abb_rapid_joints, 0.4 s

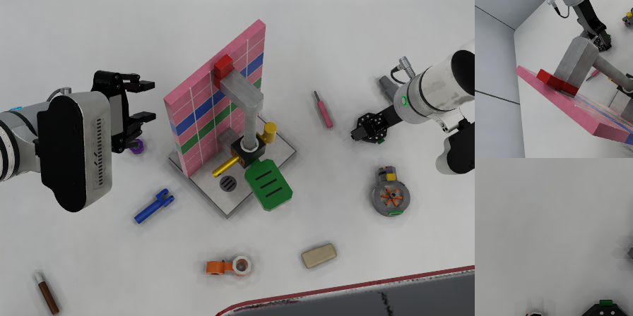R joints 44 103 -124 -40 55 49 -181, 427 -216 22, 24 9 -97, -37 93 0, 60. L joints -39 -64 145 99 -72 -15 64, 410 118 236, 48 -57 -67, -75 14 -65, 30. Camera 100 55 831, 35 -6 -93, -16 -99 0
T_ROB_R: MoveAbsJ [44.0,103.0,-124.0,-40.3,55.3,49.2,-181.4], vmax, fine, tool0;
T_ROB_R: g_MoveTo 59.7;
T_ROB_L: MoveAbsJ [-38.7,-63.6,145.1,99.2,-72.3,-14.9,63.6], vmax, fine, tool0;
T_ROB_L: g_MoveTo 30.1;

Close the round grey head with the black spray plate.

T_ROB_R: MoveAbsJ [44.9,104.3,-123.7,-37.2,56.0,48.0,-183.1], vmax, fine, tool0;
T_ROB_R: g_MoveTo 60.6;
T_ROB_L: g_MoveTo 30.8;
